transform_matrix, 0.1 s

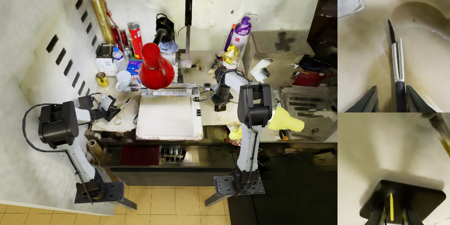R 418 -302 19, 1 -7 -100, 33 -94 7, 18. L 435 282 11, 59 -56 -58, -67 -74 2, 28. Camera -137 -5 855, 53 -1 -85, -5 -100 -2
right matrix: 0.945 0.326 0.013 0.418 0.326 -0.942 -0.074 -0.302 -0.012 0.074 -0.997 0.019; gripper: 0.018
left matrix: 0.440 -0.674 0.593 0.435 -0.375 -0.738 -0.561 0.282 0.816 0.025 -0.578 0.011; gripper: 0.028

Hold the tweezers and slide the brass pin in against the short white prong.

right matrix: 0.945 0.326 0.015 0.416 0.326 -0.943 -0.067 -0.300 -0.008 0.068 -0.998 0.015; gripper: 0.017
left matrix: 0.457 -0.674 0.581 0.435 -0.373 -0.738 -0.563 0.278 0.807 0.040 -0.589 0.008
